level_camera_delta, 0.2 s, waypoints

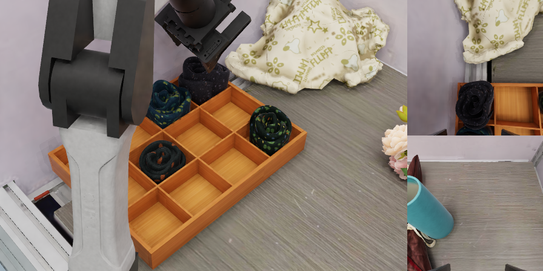R 536 485 84, 53 70 49, 68 0 -73, 74. L -11 561 738, 25 83 49, 69 20 -69, 74. Camera 701, 1 72 70, 100 -1 0

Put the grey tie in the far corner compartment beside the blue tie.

R500500500500500500500 L480499474492501504500
